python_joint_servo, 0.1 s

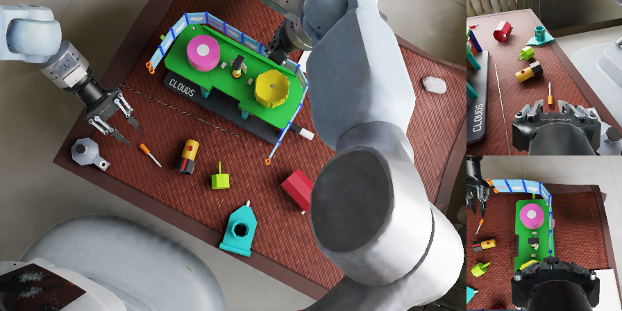R joints 50 76 -116 64 78 -13 -48, 600 -71 195, 2 30 -95, 100 -6 0, 3. L joints -19 -42 96 -83 -40 -20 43, 351 113 41, -23 -67 -71, -94 34 -1, 32. Camera 266 -169 1118, 13 7 -99, 45 -89 0
right.servo_j([0.868, 1.325, -2.031, 1.116, 1.354, -0.233, -0.831])
right.gripper.move(0.003)
left.servo_j([-0.325, -0.735, 1.678, -1.441, -0.694, -0.350, 0.744])
left.gripper.move(0.032)

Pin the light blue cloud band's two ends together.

right.servo_j([0.833, 1.316, -1.969, 1.096, 1.294, -0.256, -0.846])
right.gripper.move(0.000)
left.gripper.move(0.031)
